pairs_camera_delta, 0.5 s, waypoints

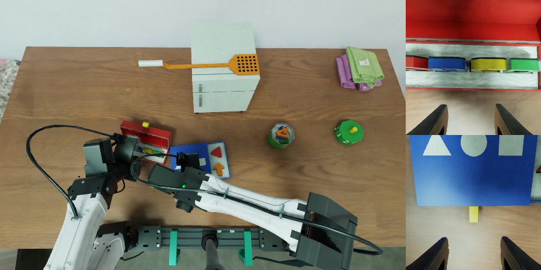R -32 155 689, -2 15 99, 99 -13 4, 40. L -223 78 725, 14 -19 97, 97 23 -9, 37. Camera 794, 1 -34 -94

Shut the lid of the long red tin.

R: grip=-1 | L: position x=+17 y=-93 z=-9 rotation rx=-8.0 ry=-3.0 rz=+0.8 grip=+1
